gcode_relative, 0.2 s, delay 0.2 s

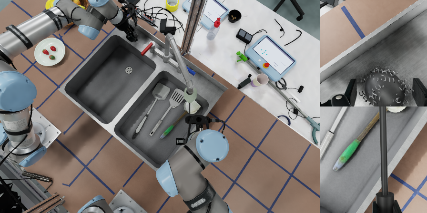R 549 -343 277, -1 0 -100, 59 -80 0, 17. L 836 255 148, 29 -19 -94, -56 -83 0, 66. Camera 492 -229 976, 13 12 -98, 64 -77 -1

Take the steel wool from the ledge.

T1 G91 G1 X0.0 Y0.0 Z0.0 A0.0 B0.0 C0.0 S0.0
T2 G91 G1 X-0.3 Y-0.5 Z-0.3 A0.0 B0.0 C0.0 S65.7
